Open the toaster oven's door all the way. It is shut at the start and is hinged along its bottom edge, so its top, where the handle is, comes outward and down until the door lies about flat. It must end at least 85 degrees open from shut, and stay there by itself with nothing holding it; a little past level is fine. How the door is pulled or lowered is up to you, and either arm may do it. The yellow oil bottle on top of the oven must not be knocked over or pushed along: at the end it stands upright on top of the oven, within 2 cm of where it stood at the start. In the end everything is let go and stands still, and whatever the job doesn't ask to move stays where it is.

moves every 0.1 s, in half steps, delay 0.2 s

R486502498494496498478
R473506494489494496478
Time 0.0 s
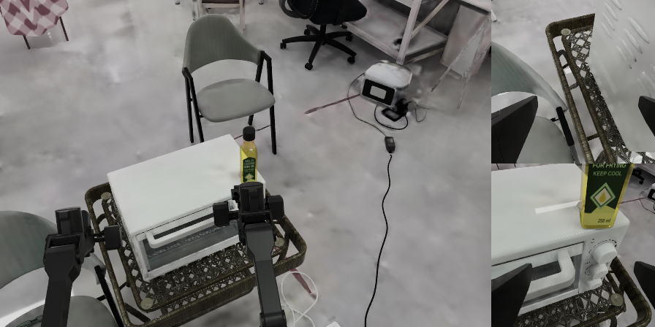C544 R497726444488551585599499515086 L390741426488565575599499516086

R449510488479488493471
R431512485471484491487
R424512482468482490467
R422512482468480490488
R424514482468480490468
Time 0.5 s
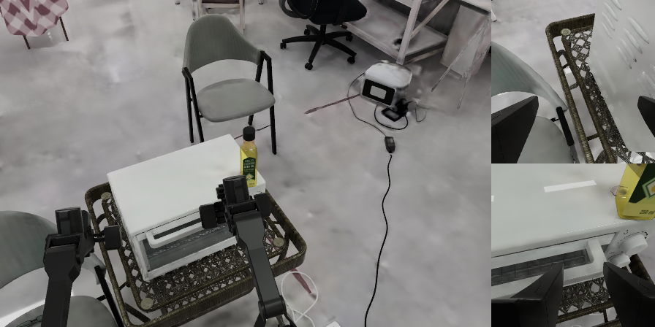C544 R484728441482567572596497527032 L390741426488565575599499516086

R424514482468482490488
R431518487469484490492
R438520491471484493500
R457516497480490496500
R473510498489494496500
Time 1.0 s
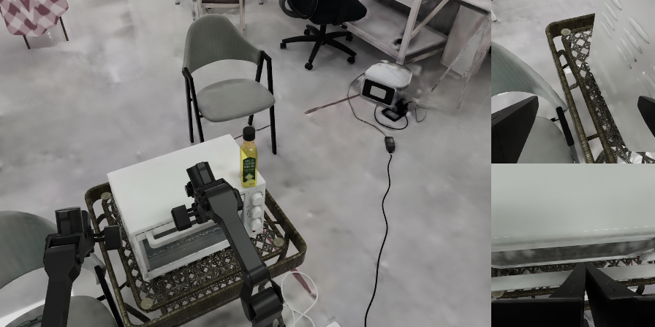C544 R466732437479585548591499542000 L390741426488565575599499516086

R489504501
hold
hold
hold
hold
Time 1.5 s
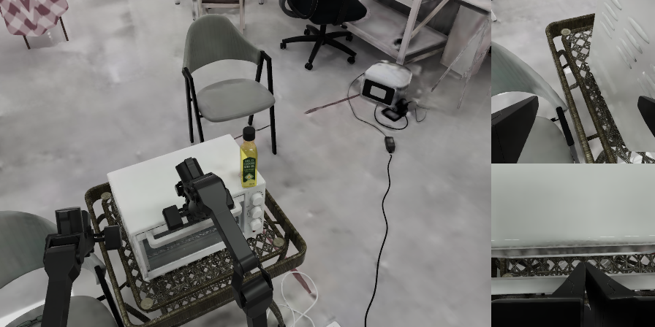C544 R462734437479588542590500544000 L390741426488565575599499516086

R495510503494500498500
R492518504490500497500
R491524508489500495500
R492526512489500495500
R495524509491500495500
R498524506494500498500
R505518489
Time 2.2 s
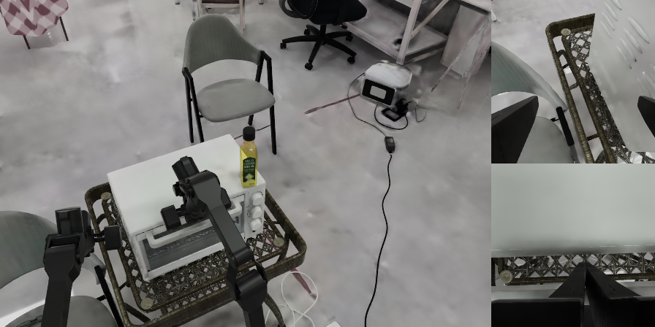C544 R461739439483592535590500544000 L390741426488565575599499516086

R512512474
R518510462
R522514457502500501500
R527522446504500501500
R532526439
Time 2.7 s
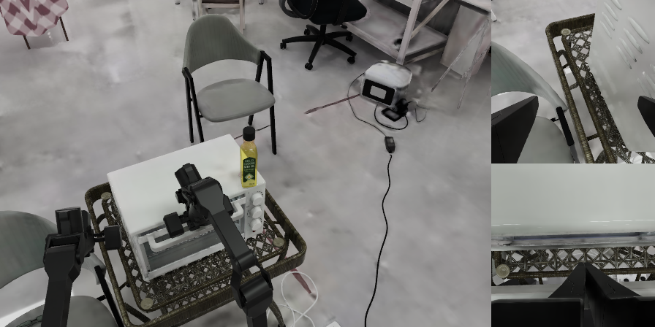C544 R465743431482592536590500544000 L390741426488565575599499516086

R533534435504500501500
R534538433
R532540439503500503500
R527540446
R521532458503500503500
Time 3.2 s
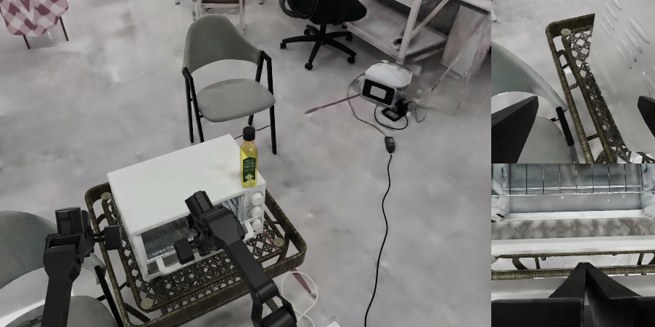C544 R472751417481590539590500544000 L390741426488565575599499516086

R517522466
R512494474
R510470480
R504456493
R499456504
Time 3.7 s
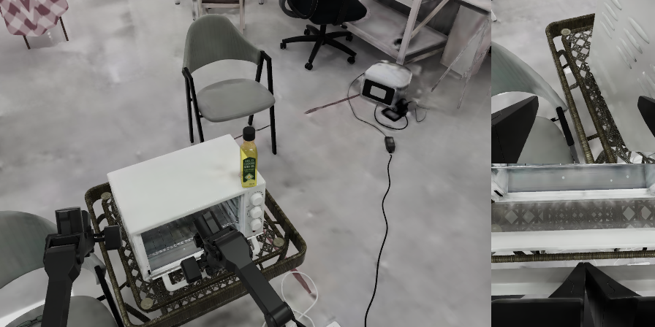C544 R476752409480590539590501545000 L390741426488565575599499516086

R490466520
R485474529497500497500
R484492533493500496500
R485506533491500495500
R488524524491500495500
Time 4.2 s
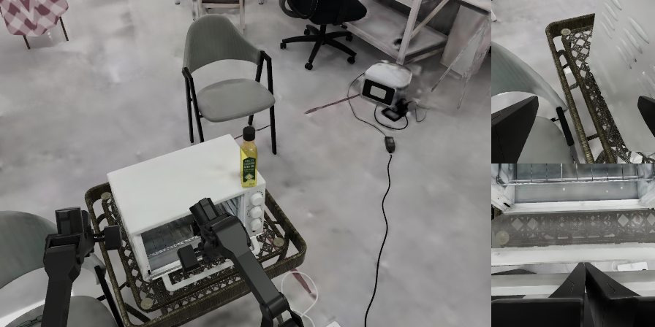C544 R473745413481591538590500544000 L390741426488565575599499516086

R491530514491500495500
R502538492494500498500
R511540478
R520546462498500499500
R524552455
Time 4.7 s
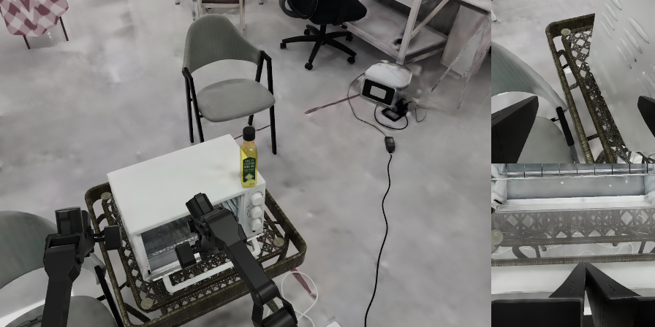C544 R473753414483593533590500544000 L390741426488565575599499516086

R526564450496500499500
R526572450
R523578453496500499500
R521582458
R517584466497500497500
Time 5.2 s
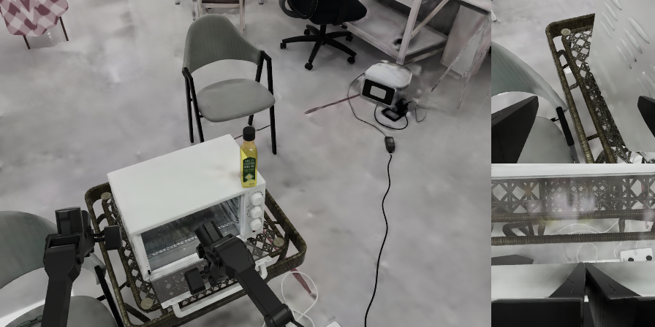C544 R479768403484594531590500544000 L390741426488565575599499516086

R513584473
R510578480
R509574486498500499500
R505564491
R502556494
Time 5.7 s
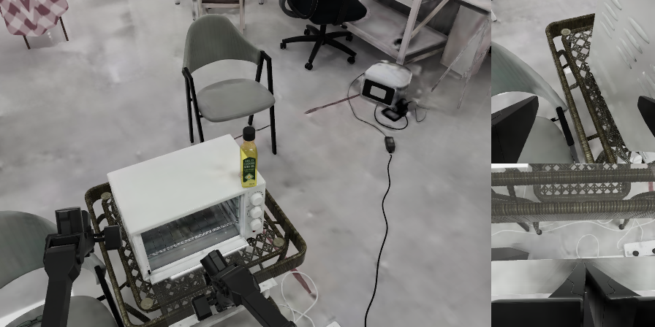C544 R482787396485594530590500544000 L390741426488565575599499516086

R501538498
R500524500498500499500
R500510500
R500504500
hold
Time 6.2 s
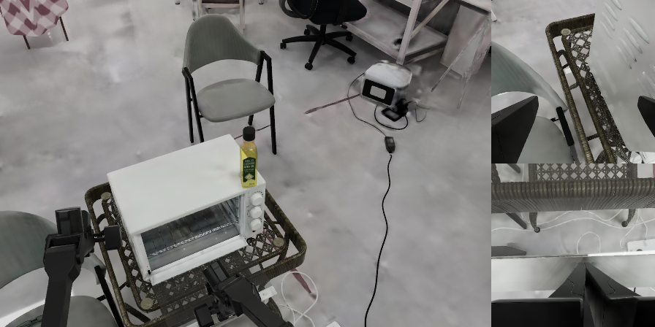C544 R482796396486595529590500544000 L390741426488565575599499516086

hold
R503488497502500501514
R504476495506500502512
R505452491509500505540
R505436489512500508533
R506428487514500509540
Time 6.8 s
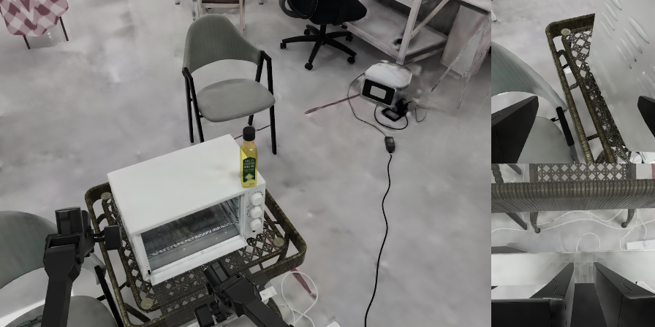C544 R483790395483593533589500545036 L390741426488565575599499516086

R507428485515500507539
R505440489513500506527
R505454491509500505506
R504472495
R503484497504500501500
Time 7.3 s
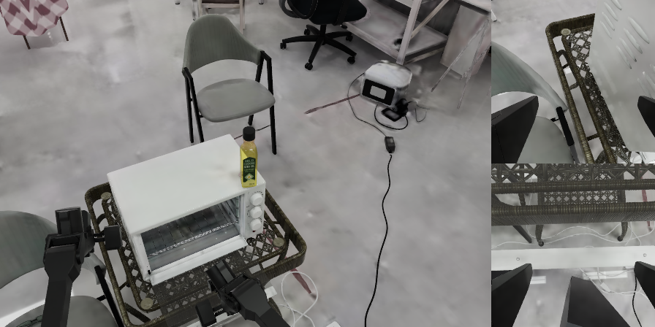C544 R484776392479588542589500545087 L390741426488565575599499516086

R501494498
hold
hold
hold
hold
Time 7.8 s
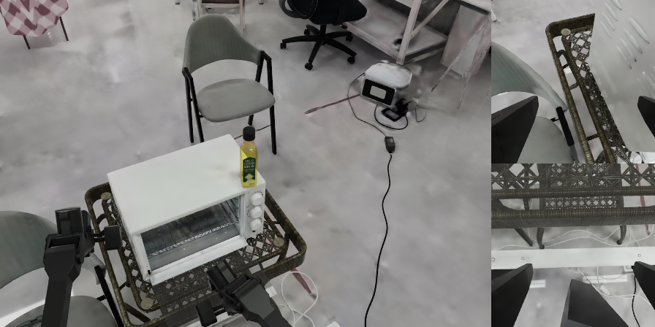C544 R484774392478588543589500545087 L390741426488565575599499516086

hold
hold
hold
hold
hold
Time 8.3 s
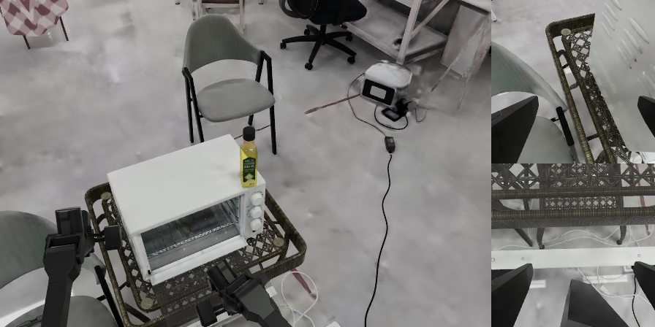C544 R484774392478588543589500545087 L390741426488565575599499516086

hold
hold
hold
hold
hold
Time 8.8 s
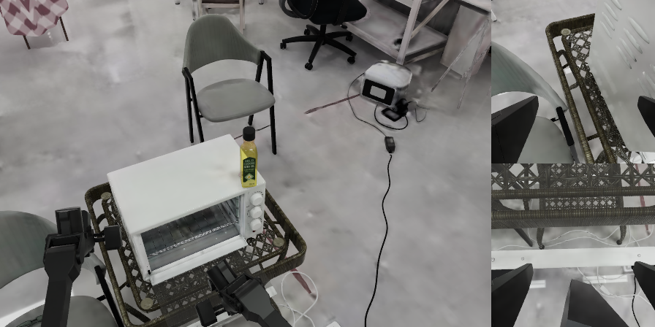C544 R484774392478588543589500545087 L390741426488565575599499516086

done
